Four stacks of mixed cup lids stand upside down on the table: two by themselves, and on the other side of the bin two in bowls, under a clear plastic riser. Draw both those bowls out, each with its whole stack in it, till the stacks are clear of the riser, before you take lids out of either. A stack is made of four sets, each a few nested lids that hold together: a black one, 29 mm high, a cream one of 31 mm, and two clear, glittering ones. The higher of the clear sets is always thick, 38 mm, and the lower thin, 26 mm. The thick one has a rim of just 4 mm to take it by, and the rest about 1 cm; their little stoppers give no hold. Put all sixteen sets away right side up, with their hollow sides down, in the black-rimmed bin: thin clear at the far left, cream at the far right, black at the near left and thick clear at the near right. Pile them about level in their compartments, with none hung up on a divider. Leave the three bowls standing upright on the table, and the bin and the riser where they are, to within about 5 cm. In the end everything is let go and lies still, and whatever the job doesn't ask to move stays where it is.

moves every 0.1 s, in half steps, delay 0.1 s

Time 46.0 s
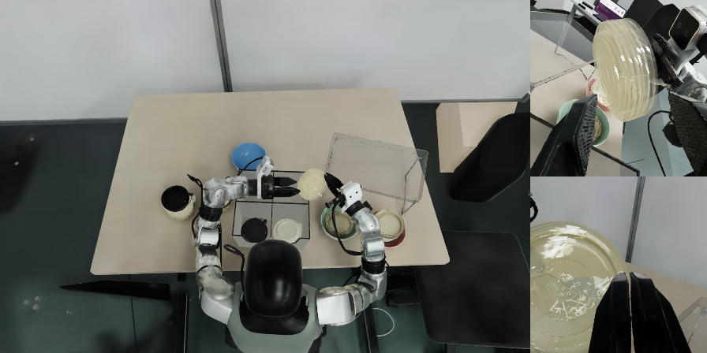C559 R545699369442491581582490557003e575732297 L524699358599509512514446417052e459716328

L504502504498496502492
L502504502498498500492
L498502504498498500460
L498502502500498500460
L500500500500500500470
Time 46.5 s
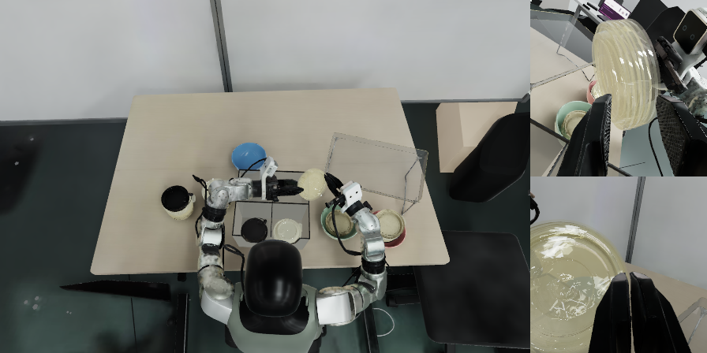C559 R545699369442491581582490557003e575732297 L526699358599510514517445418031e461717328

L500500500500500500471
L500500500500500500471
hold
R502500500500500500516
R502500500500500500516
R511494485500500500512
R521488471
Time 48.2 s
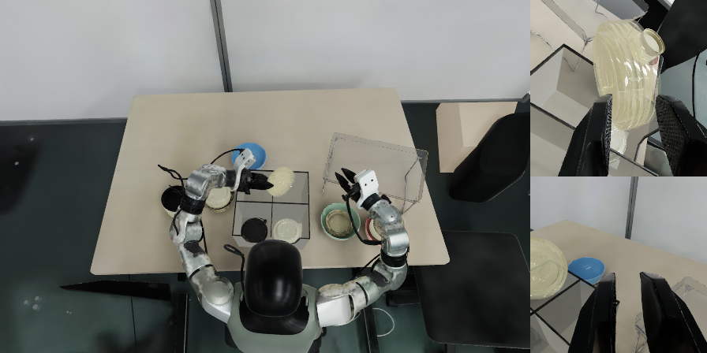C559 R553689367444514582582497557018e582712301 L503703364589542516534459416030e449699325

R523496521464500498500 L444552531505494548490
R529500524464502498500 L446552531507494548490
R538506528464506496500 L454552530507494550490
R542512530464508496500 L459552528507496550490
R556526533464512496509 L467552526509498548490
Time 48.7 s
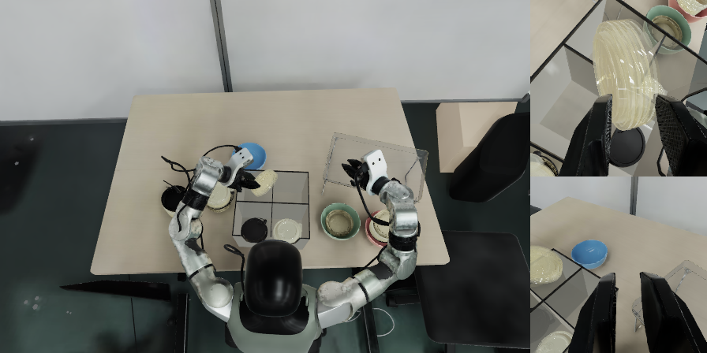C559 R557685370444533576582506557018e581696304 L494712369570569519546476414030e451693325

R568536534466514498509 L469552526509498548490
R578548530478518499512 L477552523509500548490
R577554526488520501508 L481548523511500548490
R561546517506516506512 L483548523511502548490
R553532511520516507508 L485546523511502548490
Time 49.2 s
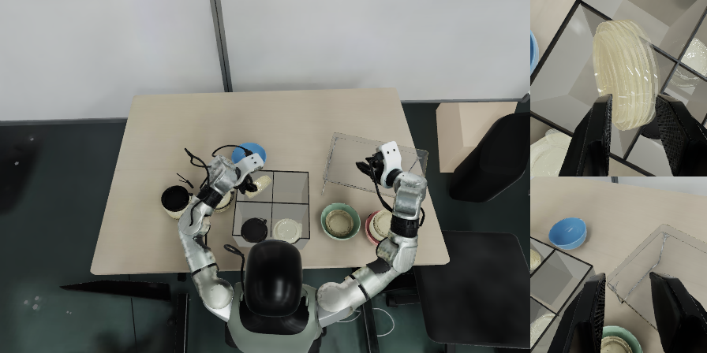C559 R572694376453547575588516545034e579691305 L492723372545587520547496412030e457691327

R530512504531512510511 L491546520511504548490
R508486504537508510508 L489542521510504546490
R498470502530502508505 L487526519510502532490
R496466502528502507505e511514473 L485520519509502528490
R500474502526504507500e511514475 L487516519509502526490
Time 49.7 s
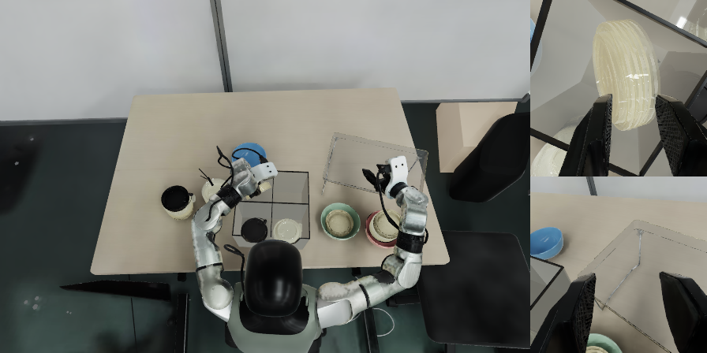C559 R579702377459535584591514538047e584701298 L494733373521596521540511409030e465692330

R500484500522504507500 L491518517509504528490
R496474502522502507500 L489510517509502522490
R494474502520502507500 L487508515509504522490
R496480500520504507500 L489508515507506522490
R496480500520504507500 L489508515507508524490
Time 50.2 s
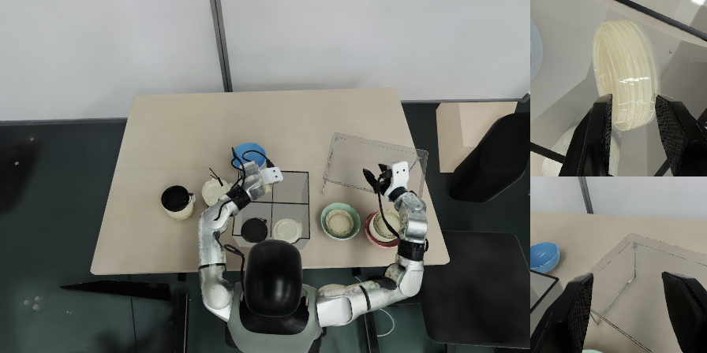C559 R580702377462525589592513536050e586705294 L495738373508597522532518407030e470693330

R496476500522502505500 L487508515507508524490
R498474500516502505500 L485500515509504516490
R498478500510500503500 L487496515507500510490
R498482500506500502500 L487492515506498506490
R498486500506498502500 L487492515506496506490
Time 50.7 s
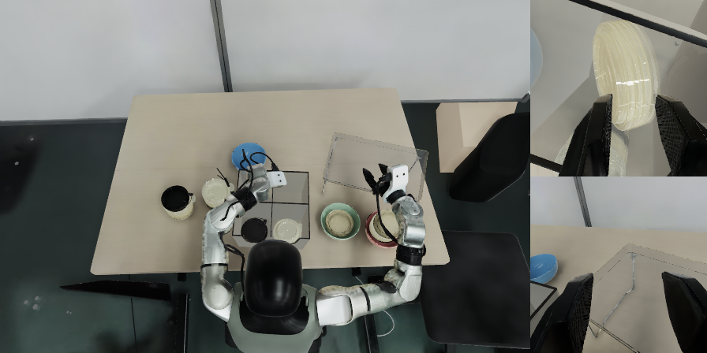C559 R580701377464517592593512535050e586708292 L495740374500597522524522405030e473694331

R498486500 L487490513506496504490
R498488500 L487490513506496504490
R500494500 L488494509506496504490
L492496506
L496498504
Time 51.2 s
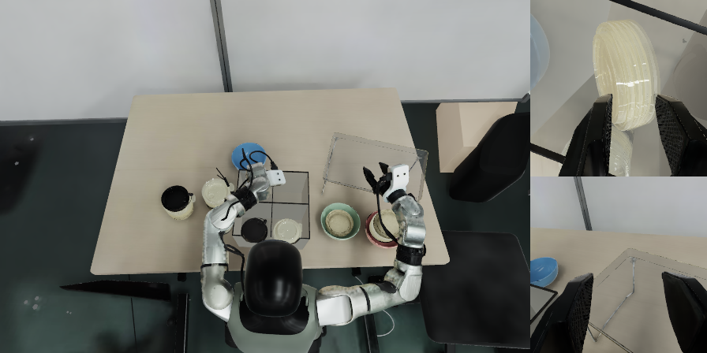C559 R580700377463515592593512535050e586708293 L494739375498597525525524406030e473694331

hold
hold
hold
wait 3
L500528502
L498558506
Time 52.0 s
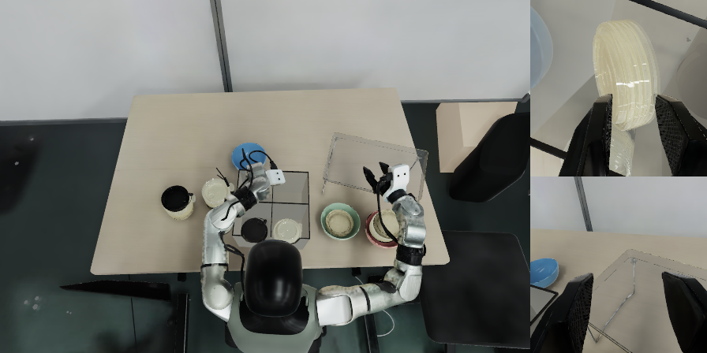C559 R580700377463515592593512535050e586708293 L494739376497597526525526407030e473694331

L500560504
L502540504
L502516504
L502508504
L500506504500500498514
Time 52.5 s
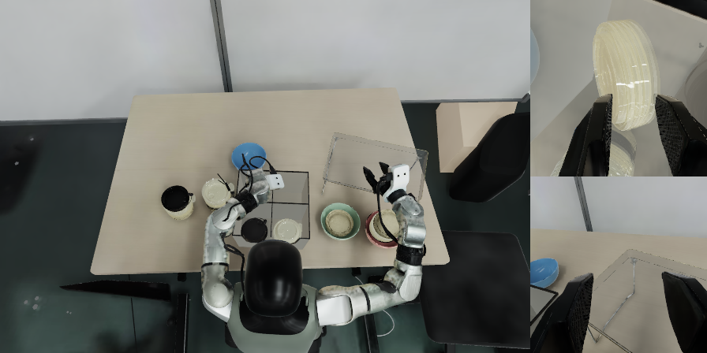C559 R580700377463515592593512535050e586708293 L493748377497596526525526407030e473699331

L498504506
L498504504500500498508
hold
L502488494
L501474490
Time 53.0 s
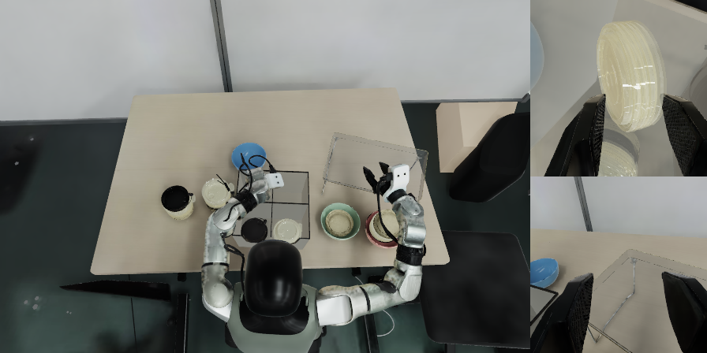C559 R580700377463515592593512535050e586708293 L493748378497596527526527407040e473699331

L502452494507494488500
L498442500517488479500
L498446504524484469500
L504452506526486467500
L502460506526486465500
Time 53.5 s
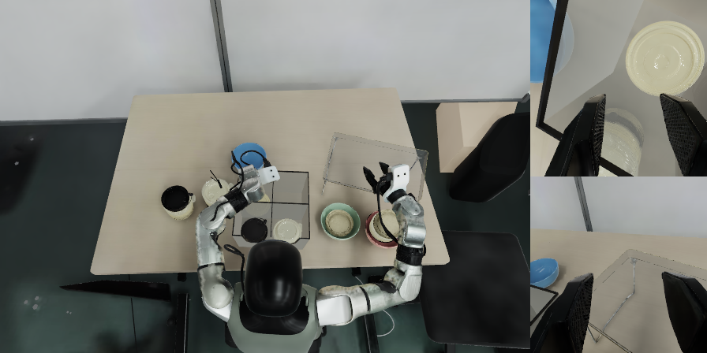C559 R580700377463515592593512535050e586708293 L491738379505592539536534413039e466696330

L498464506526486465500
L492464508526484463500
L491462511526484463500
L485464513528484462500
L479464513528484462500
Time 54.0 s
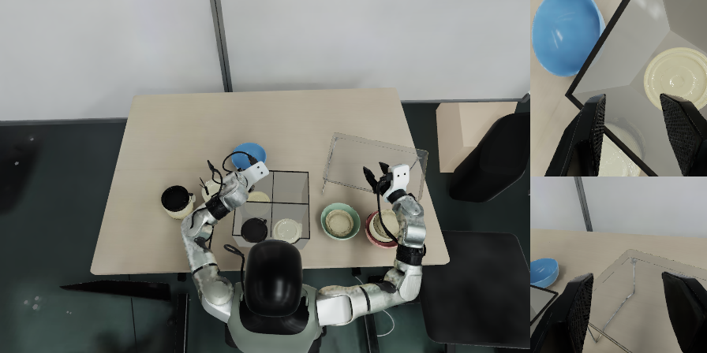C559 R580700377463515592593512535050e586708293 L487732381519580557556539427039e454703327

L469466514528484462494
L463464514528484460494
L449470517526486459491
L439472517524486457494
L431480516516490463491
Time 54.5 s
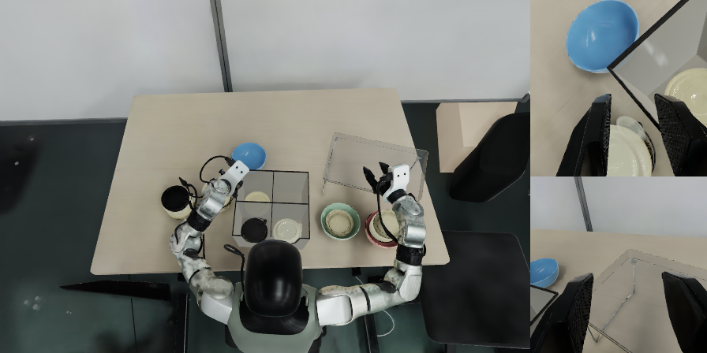C559 R580700377463515592593512535050e586708293 L477730384527564572575533442030e445713321

L431488514508494470494
L427496512503498474500
L434508507493502478495
L444510503489506485495
L454514500487508491500
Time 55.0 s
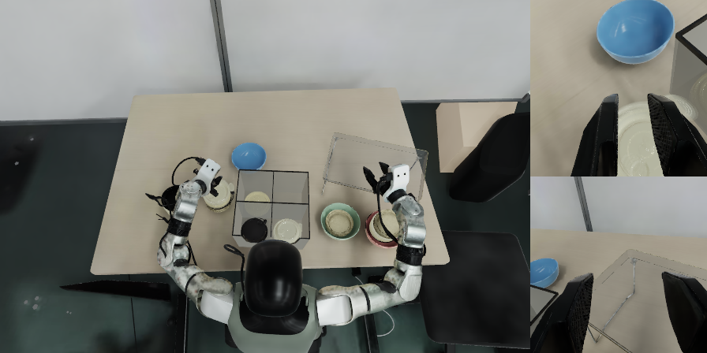C559 R580700377463515592593512535050e586708293 L461731386536557574583518447020e438715314

L462516500488506495500
L468514500490506497500
L478510497492504498500
L482510497492506500500
L486510497490506501500
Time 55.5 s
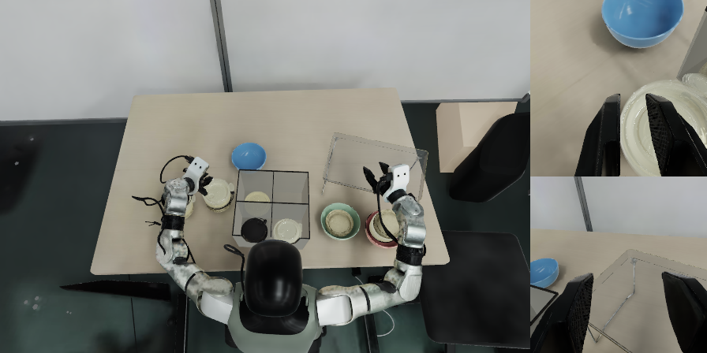C559 R580700377463515592593512535050e586708293 L454734387540561568581510443019e438712315

L484512497486506501500
L488516495484508501500
L488518495484508501500
L488518495486508501500
L492512494492506500500
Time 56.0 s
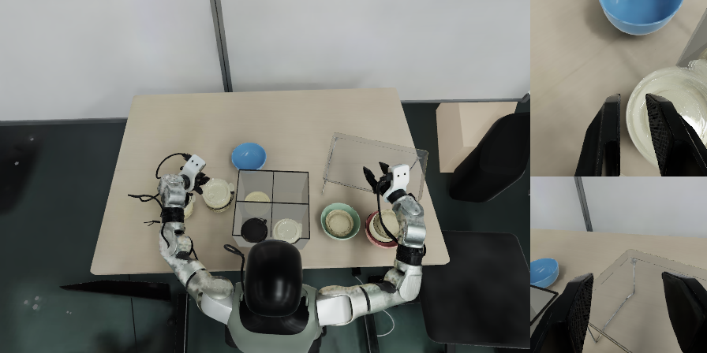C559 R580700377463515592593512535050e586708293 L451735387543568560579505439019e441709319

L496508494
L500502496
hold
hold
hold
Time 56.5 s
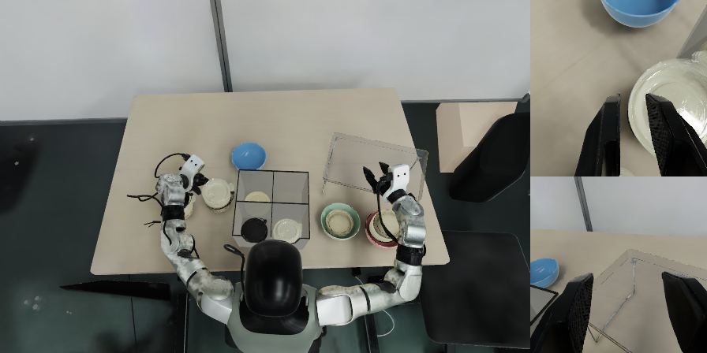C559 R580700377463515592593512535050e586708293 L450736387543569558578504437019e442708320

hold
hold
hold
hold
R494500500494494500500 L504524502
R490498501490486499500 L508546502
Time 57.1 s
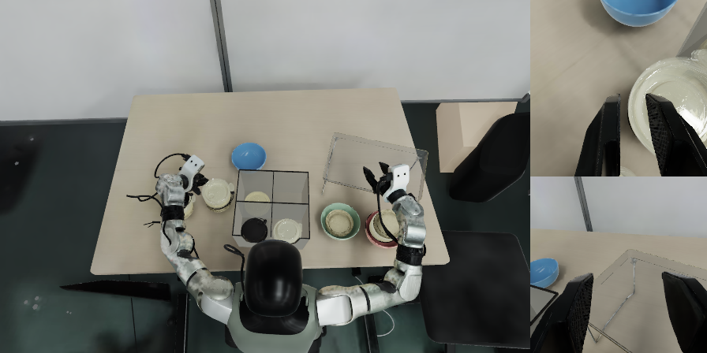C559 R580699377462514592593512536050e586708293 L450737387543570557577504437019e442708320

R482504503484482499500 L510546503
R482510503482482497500 L510530505
R472514503480482497500 L506518506
R468514502480484497500 L502522502
R460514502480484497500 L502520498498498498482
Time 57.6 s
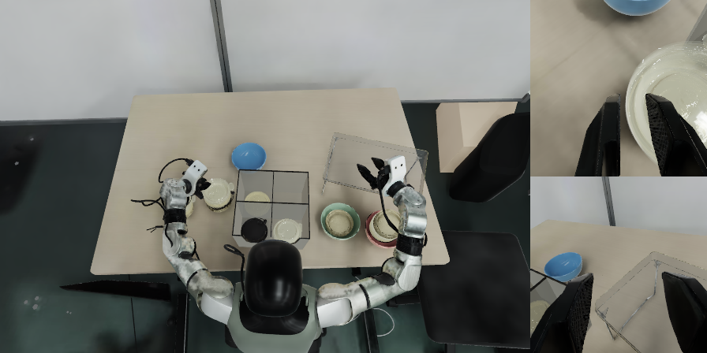C559 R573696378449519584586515549050e584702298 L451744387544569558577505436019e442712319

R454514502480482499500 L502520498496498498482
R450514501480480501500 L504520494494498498493
R448514501480480501500 L504518494494498498500
R444512499482480501500 L504508494494500498500
R442512499482482503500 L504500492494500498500
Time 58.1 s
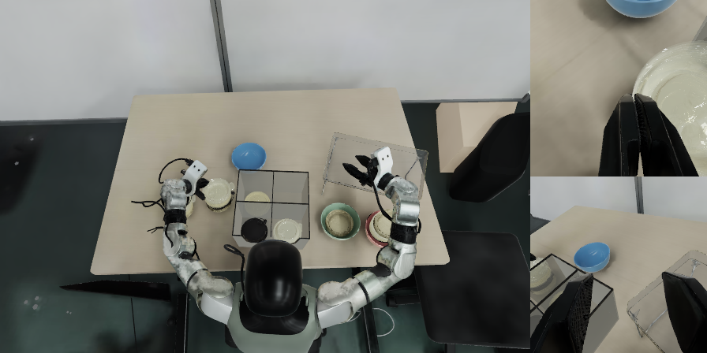C559 R561695378436526572577522560050e581699304 L451744388543568560577507437002e442712319

R440512495484482503500 L502486492494500498499
R438508493484480505500 L502468496
R444506493488482505500 L504442494504494494499
R450506493490484505500 L507426490509490487499
R454506492490486505500 L513414485513488479499
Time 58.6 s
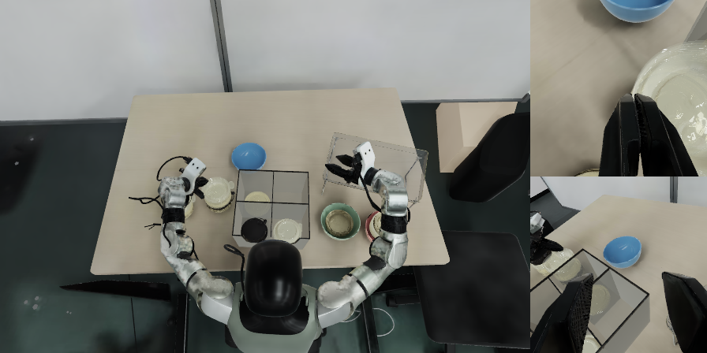C559 R548695378425529560567530568050e577697310 L451738386543568559578504438002e441710318

R466504494494490502500 L516436491511492483499
R466504494494490502506 L519438487513494483499
R462504492494488504506 L523432483517496483499
R453502490492486506500 L527414477521494481499
R466500492496490504500 L523432485515496485499
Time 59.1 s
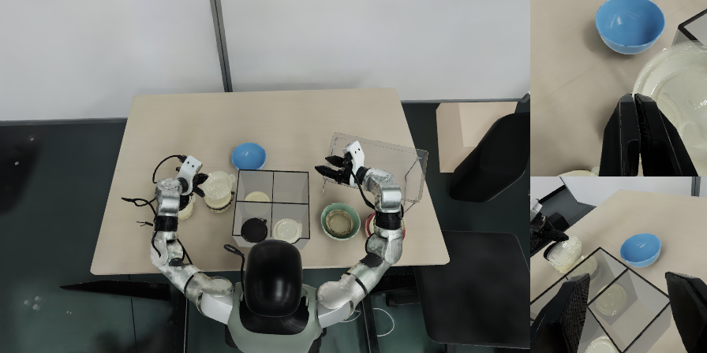C559 R540696377420529552560536572055e575697312 L454725383547557568582501443002e435709312

R461500490496488504500 L527434481519498483499
R455500486496486506500 L529434476525498481499
R451504485494484506500 L533428472529500480499
R445500481494482508506 L541420472535500478499e501540490
R439506479493482510506 L546422468539500476499e510554495
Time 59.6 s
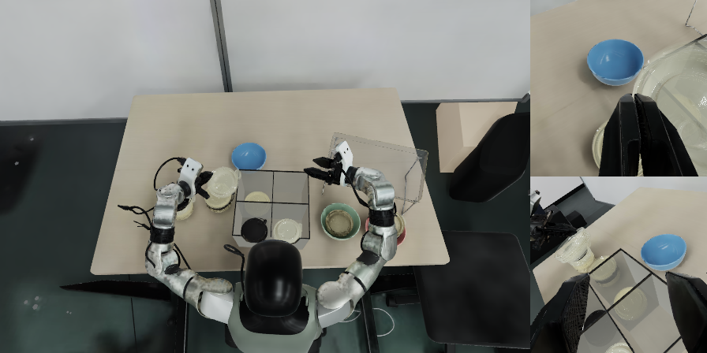C559 R531696374414526544551540576056e573699315 L460713378551540576583500444002e433712308

R453504482494486508500 L529444476529500482499
R453504480496486508500 L523448477531500484499
R447504479495484510500 L529456478535500482499
R434510469495480512506 L539458474543504478499
R434508467495480514506 L535456474547504478499
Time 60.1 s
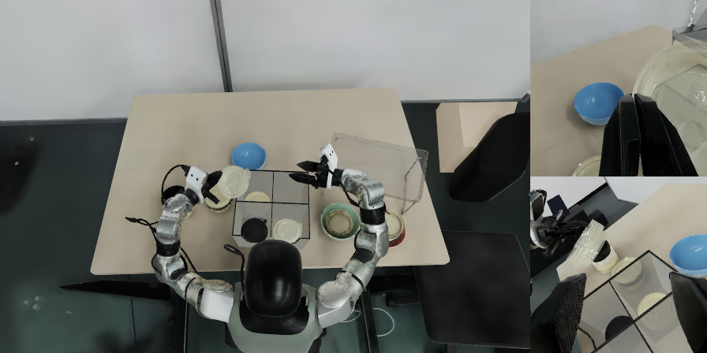C559 R520697371408521533539547579061e570703318 L469704372557514581582502442002e435723307

R457504476497486510500 L519468483531502486499
R461502476496486508500 L511474489529500488499
R465506478498488508500 L508482494528498491499
R459510476496486508500 L510488493527500489499
R471504483498490506500 L508490496520500495499
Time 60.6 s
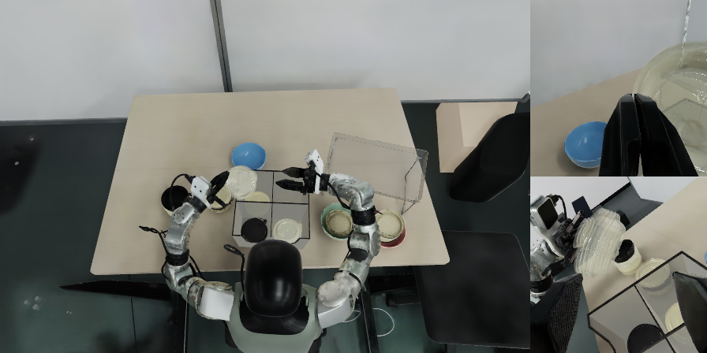C559 R510699366404514523527552581066e567708319 L474699369559488580581506441002e440733304

R475500485500492506500 L506496498516502495499
R477502487500494506500 L506500498514500495499
R477504485500492506500 L504502498512500493499
R479502487500492506500 L504502500512500495499
R479502487500492504500 L504502500512502497499
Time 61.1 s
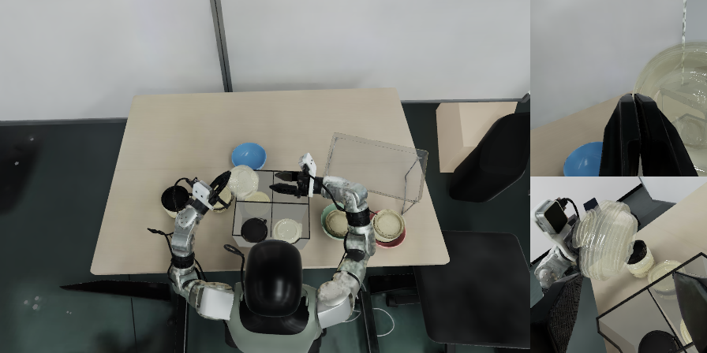C559 R505700364402510519522554582066e565711320 L475697368559475577581509441002e443737302

R479502487498492504500 L504504500510502495499
R479504487498494504500 L502504500510500495499
R485504491 L502504500
R490500493 L500506502
R494498494 L500508502
